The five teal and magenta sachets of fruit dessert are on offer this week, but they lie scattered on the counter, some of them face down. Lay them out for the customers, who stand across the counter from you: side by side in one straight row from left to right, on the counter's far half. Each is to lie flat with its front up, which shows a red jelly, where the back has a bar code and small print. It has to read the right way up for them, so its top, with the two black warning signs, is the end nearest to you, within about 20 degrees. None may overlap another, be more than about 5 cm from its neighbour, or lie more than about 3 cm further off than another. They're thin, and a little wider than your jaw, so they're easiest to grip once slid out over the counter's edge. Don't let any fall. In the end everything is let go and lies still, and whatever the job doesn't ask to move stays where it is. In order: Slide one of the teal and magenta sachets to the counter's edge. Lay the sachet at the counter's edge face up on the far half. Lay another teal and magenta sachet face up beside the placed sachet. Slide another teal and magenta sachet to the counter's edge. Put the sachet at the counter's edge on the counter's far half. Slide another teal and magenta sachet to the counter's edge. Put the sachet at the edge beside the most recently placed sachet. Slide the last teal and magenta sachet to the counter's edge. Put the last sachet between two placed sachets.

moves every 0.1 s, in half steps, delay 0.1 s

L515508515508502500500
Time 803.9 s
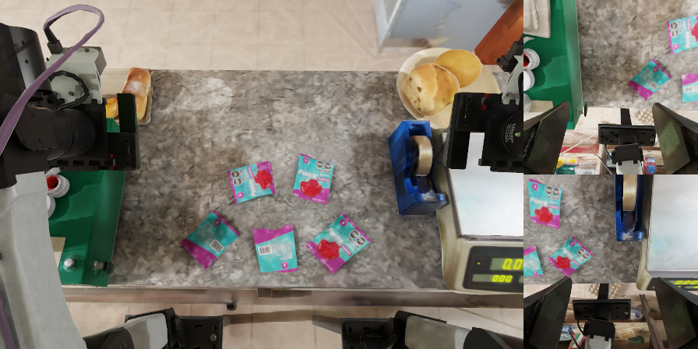C568 R576619305500587549600502496087 L436617305497586551600503500087

L533518528516504501500
L569544524518512501494
L597552517520518499494
L610560508520520499492
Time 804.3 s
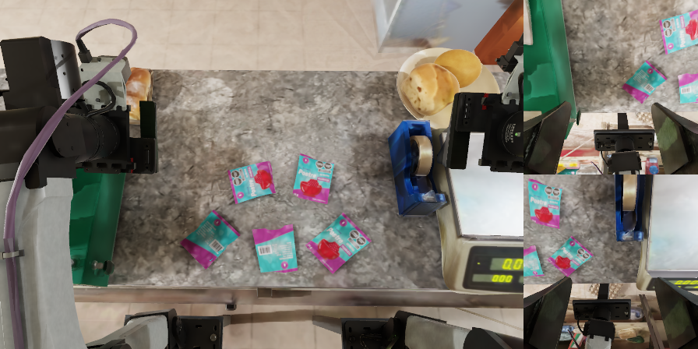C568 R576619305500587549600502496087 L446627306503586550600501491082

L610564506518518497500
L610570508518518497493
L610570508516518495500
L612568510518518495494
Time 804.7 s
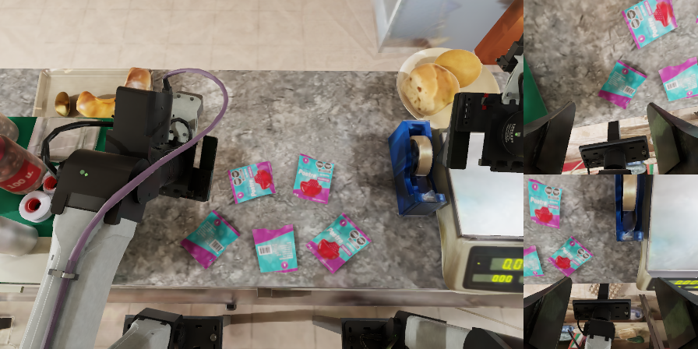C568 R576619305500587549600502496087 L466643303513586549596500474073

L614566512518518493500
L618566512519520491494
L620568512519520491495
L622574511515520491500
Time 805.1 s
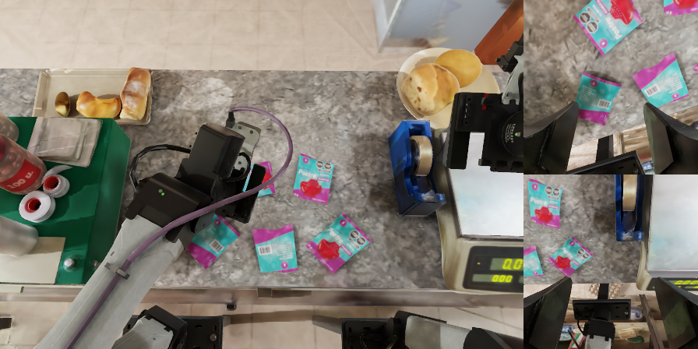C568 R576619305500587549600502496087 L485657300523585548591499458066

L622582509510520493500
L608580504508520494500
L598576501506518496500
L580564500506514498500
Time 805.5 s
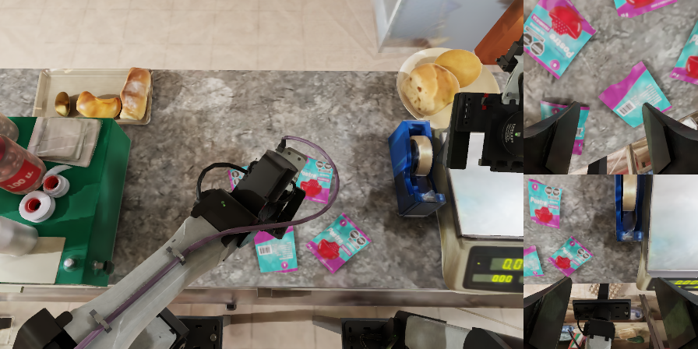C568 R576619305500587549600502496087 L502673297530586542583498444066

L568556500504512498500
L550546499504508500500
L536538498502506502500
L522524501
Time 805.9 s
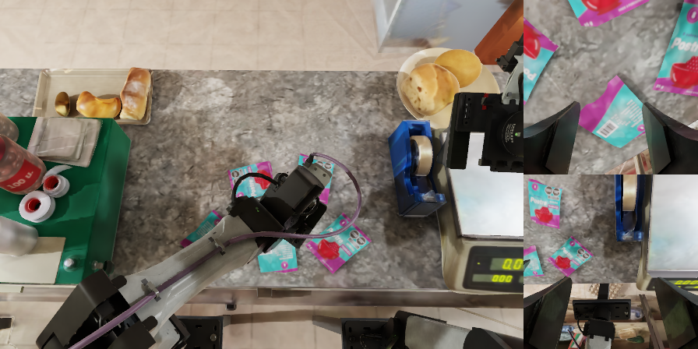C568 R576619305500587549600502496087 L511682295533586538578498437066

L510512505
L504502506
L502500504
L500502504
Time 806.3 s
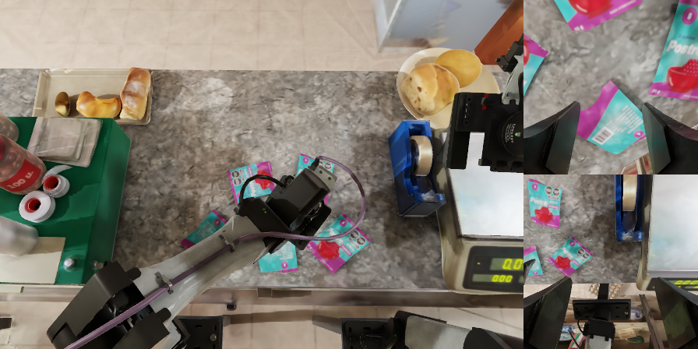C568 R576619305500587549600502496087 L512683295533586538577498437066

L500502504
hold
hold
hold
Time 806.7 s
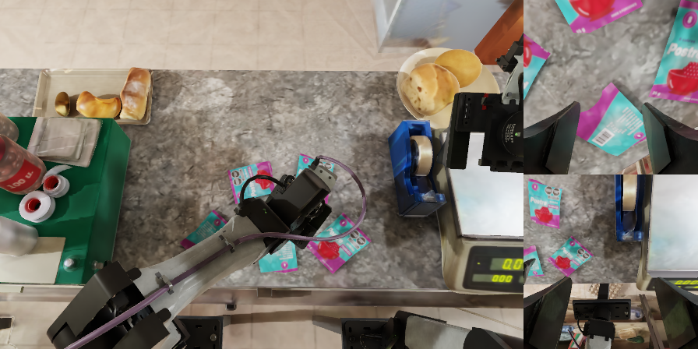C568 R576619305500587549600502496087 L512683296533586540578499437066

L498504498
hold
hold
hold
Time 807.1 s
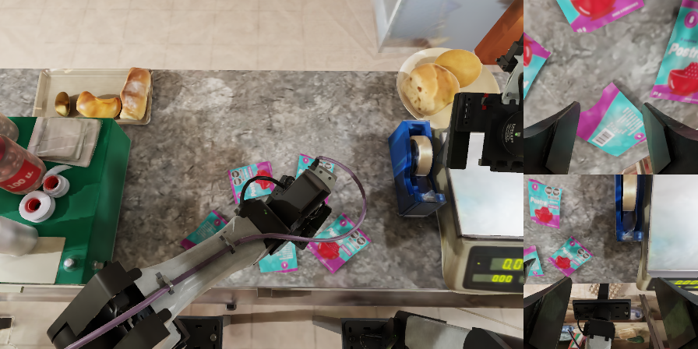C568 R576619305500587549600502496087 L512683295532586540578500438066

hold
L513514513504500494500
L527526525509500490500
L521540521506500492500
L513540515504500496500
L508532508
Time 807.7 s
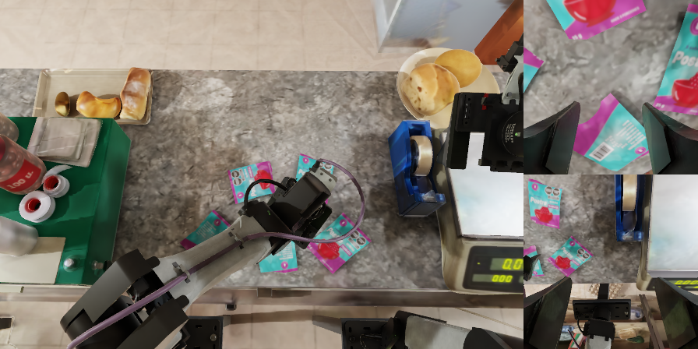C568 R576619305500587549600502496087 L513690297533585540578500438066

L506526508502500498500
L502524504
L500522504500500500500
L498518502
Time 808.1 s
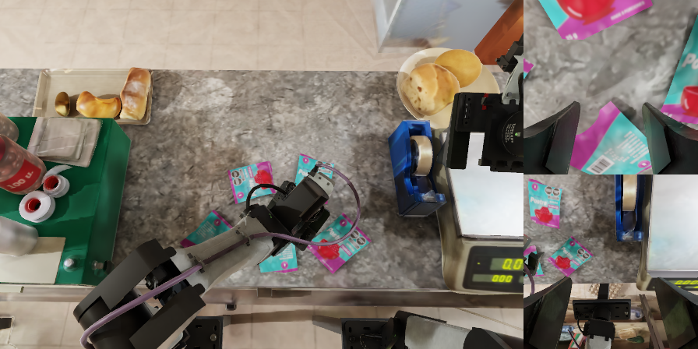C568 R576619305500587549600502496087 L513695296532586540578500438066

L500514502
L500506502
L498506500
L496508498
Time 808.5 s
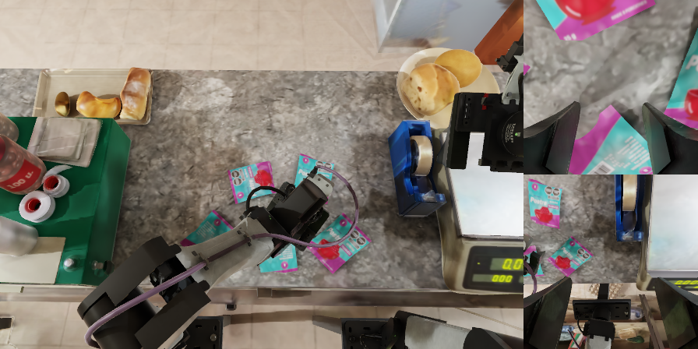C568 R576619305500587549600502496087 L514696297533585541578500438066

L496508498
L494506496
L494506496
L494506496
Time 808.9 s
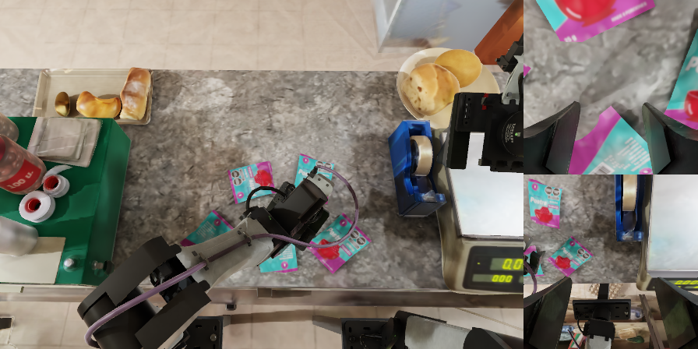C568 R576619305500587549600502496087 L514696297533585542578500438066

L494506496
L494506496
L496506496
L496506496
L496506496
L494506496
L494498496496500504500
L492492494496500504500
L494494494
L494498496
L494496496
L494496496
L494496496
L494496496
L494496496
L496496496
L498496498
L500496498
L500496500
L502496500
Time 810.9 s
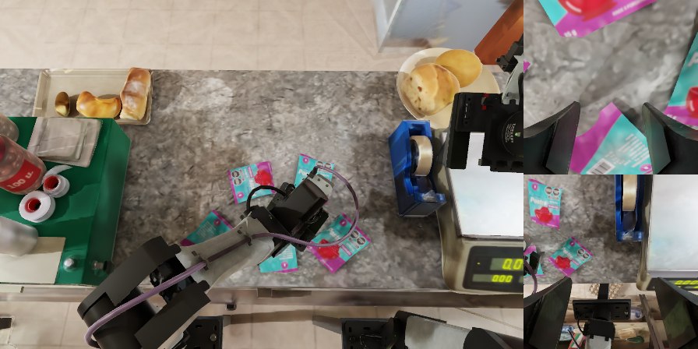C568 R576619305500587549600502496087 L513696296531586540579500438066

L504496502
L506496502
L504496502
L504496502
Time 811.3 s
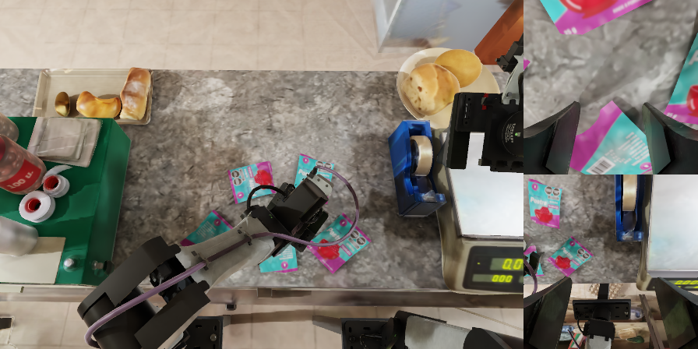C568 R576619305500587549600502496087 L512696296531587540579500438066

L500496498
L496496492502500496500
L485498481
L476498471
L463500452
L459502442502498498500
L458502432
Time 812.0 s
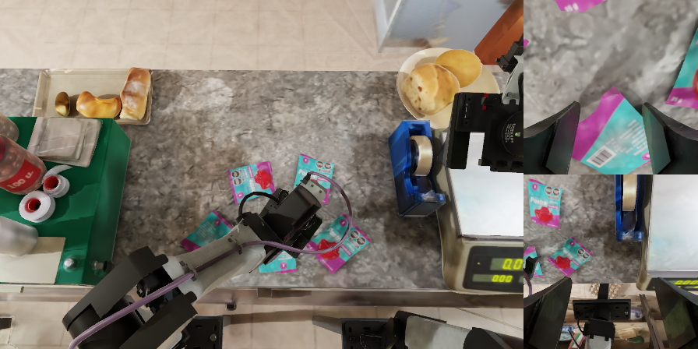C568 R576619305500587549600502496087 L507696290531587539578500438066

L458502432
L459502440
L461504448
L470502464
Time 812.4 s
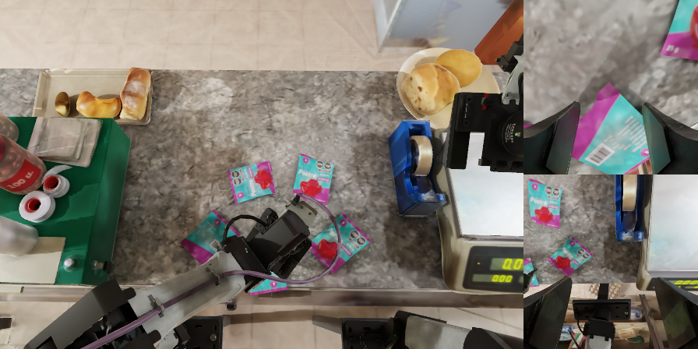C568 R576619305500587549600502496087 L503696280533586538577499437066

L473504473502496500500
L479502483
L483502487
L486502491
